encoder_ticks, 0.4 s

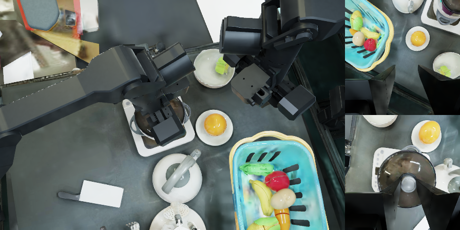R joints 2 128 125 -74 0 0, -106 9 136, -4 21 -98, 98 21 1, 23. L joints -8 88 87 -90 -10 -42, -57 214 198, 18 -5 -98, -91 -39 -15, 39. Camera 119 -29 781, -30 9 -95, 27 96 1
2076,3502,3467,1202,2052,2053,23,1962,3045,3037,1024,1930,1566,39

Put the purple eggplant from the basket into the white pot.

2077,3491,3428,1234,2054,2054,17,1962,3045,3037,1024,1930,1566,39
